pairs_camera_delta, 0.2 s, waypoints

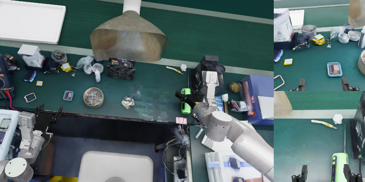R 216 10 825, -17 -41 89, 98 5 21, 69. L -353 69 772, 9 -74 66, 99 16 5, 70. Camera 847, 11 -36 -93

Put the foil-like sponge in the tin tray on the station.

R: position x=-96 y=+4 z=+9 rotation rx=-6.4 ry=-3.7 rz=-9.0 grip=+1 | L: position x=+0 y=+0 z=+0 grip=+1
